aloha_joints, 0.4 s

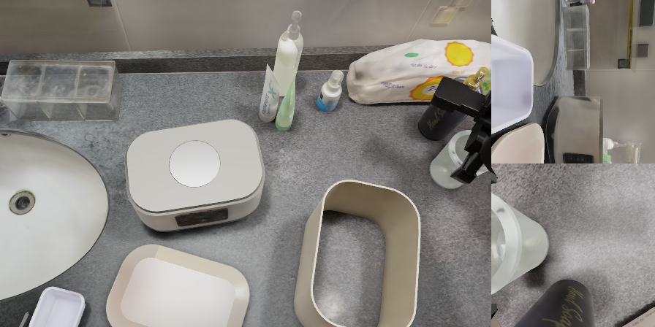R joints -45 -50 44 -73 24 44 84, 491 -462 72, 0 0 -100, 85 -53 0, 106. L joints 51 32 -6 -93 20 -48 -2, 214 290 22, 96 -26 -13, -26 -97 0, 102. Camera 147 5 854, 39 -5 -92, -2 -100 4
[0.887, 0.550, -0.101, -1.622, 0.343, -0.833, -0.026, 0.96, -0.792, -0.880, 0.769, -1.283, 0.416, 0.768, 1.464, 1.00]

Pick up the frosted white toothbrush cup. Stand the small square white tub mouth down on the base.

[0.894, 0.547, -0.099, -1.635, 0.341, -0.820, -0.015, 0.31, -0.789, -0.883, 0.767, -1.286, 0.414, 0.767, 1.458, 0.40]
